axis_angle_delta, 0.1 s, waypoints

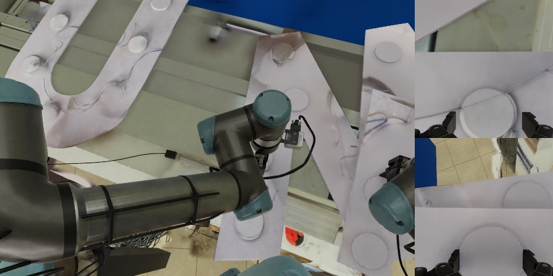R 455 -449 72, 1 0 -100, -100 6 -1, 81. L 473 -130 36, 0 0 -100, -99 -12 0, 87. Camera 198 -141 870, 31 20 -93, 33 -94 -9

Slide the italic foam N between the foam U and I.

right position: 0.0 0.0 0.1; rotation: -0.02 0.61 0.79 0.1; gripper: 7.0
left position: 0.1 0.3 -0.8; rotation: 0.43 0.26 -0.86 0.1; gripper: 8.8
